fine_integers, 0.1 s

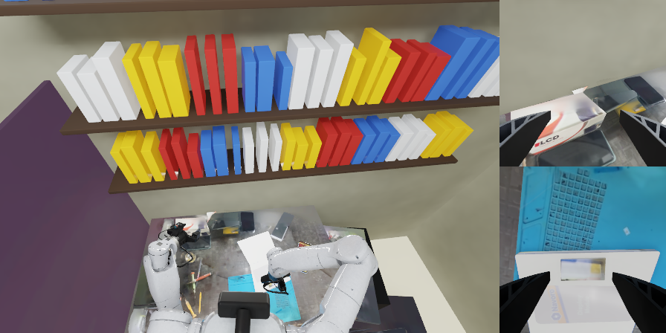R 286 -125 49, -1 -1 -100, -40 92 -1, 72. L 469 301 196, 79 -24 -57, -26 -96 3, 90. Camera -51 -19 1253, 67 3 -74, 5 -100 0
28600,-12515,4928,6379,-30635,185,7150,46890,30095,19567,26361,-3290,13677,8980

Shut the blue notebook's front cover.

33587,-10391,7385,4564,-31141,1085,7840,46889,30095,19566,26361,-3290,13677,8980
